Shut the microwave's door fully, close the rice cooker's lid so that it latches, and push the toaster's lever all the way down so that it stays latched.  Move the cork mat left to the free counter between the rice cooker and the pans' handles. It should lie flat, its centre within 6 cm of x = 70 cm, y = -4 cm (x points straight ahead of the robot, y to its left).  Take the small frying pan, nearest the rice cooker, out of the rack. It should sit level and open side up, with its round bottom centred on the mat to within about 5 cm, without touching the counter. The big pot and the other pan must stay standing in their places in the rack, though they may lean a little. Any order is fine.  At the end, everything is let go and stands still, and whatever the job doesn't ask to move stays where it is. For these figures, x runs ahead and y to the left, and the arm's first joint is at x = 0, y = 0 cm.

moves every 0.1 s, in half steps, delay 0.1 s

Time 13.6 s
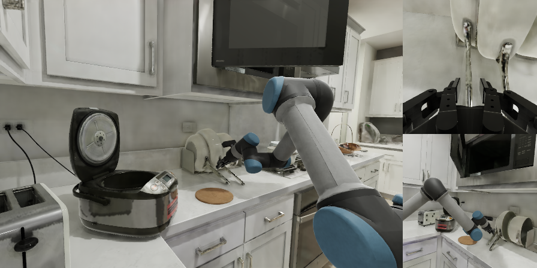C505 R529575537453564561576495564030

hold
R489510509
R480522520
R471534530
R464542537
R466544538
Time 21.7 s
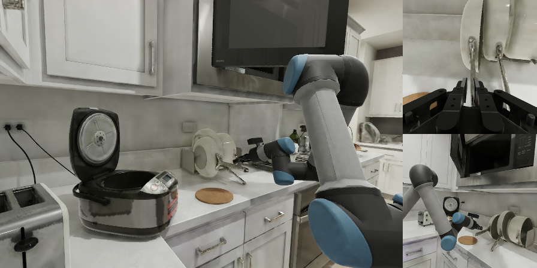C505 R546559506440543568575500566014

R462536555490500487515
R462540551493500493505
R462544549
R463542545
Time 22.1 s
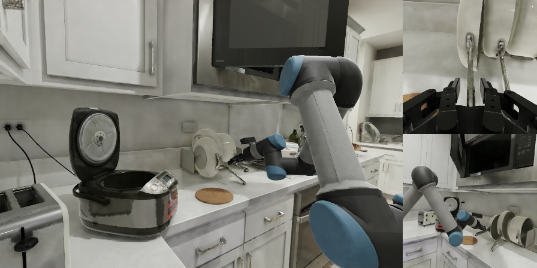C505 R542563512443549566575499566031

R465540542
R473532529498500498469
R482524520500500498469
R489518511500500500469
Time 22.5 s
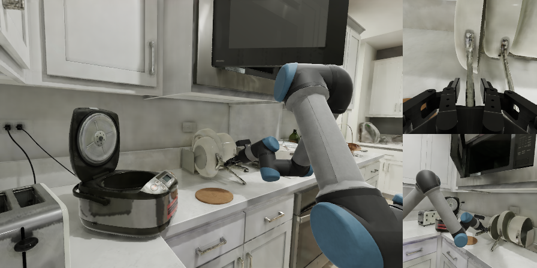C505 R538567517444550566575498566032

R495512505
R498510502500500500479
R500508500498500500488
R500506500498500500488
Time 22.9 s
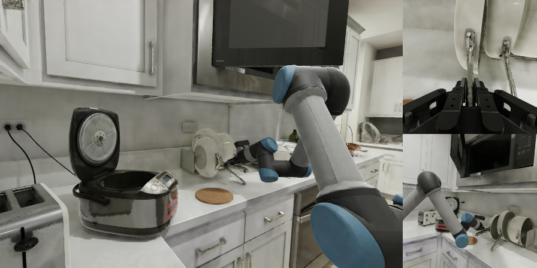C505 R537568518444550566575498566012

R500506500498502500488
R500506500
R502506500
R502506500
R502506500
R502506500
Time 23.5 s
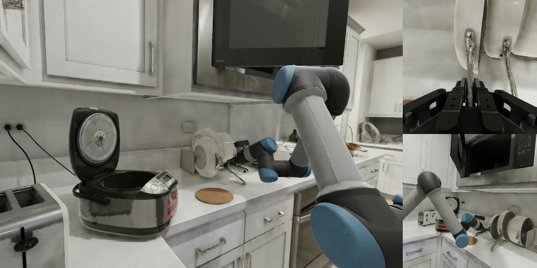C505 R536568518444550566576499565012

R502506500
R502504500
R502504500
R504504500
R504504500
R504504500
R502504500
R502504500
R502504500
R502504500
R502504500
R502504500
R504492498503500506490
R503478494507500511490
R505462489510500515490
R509446487512500515490
R515442476512500513490
R524438467511500511490
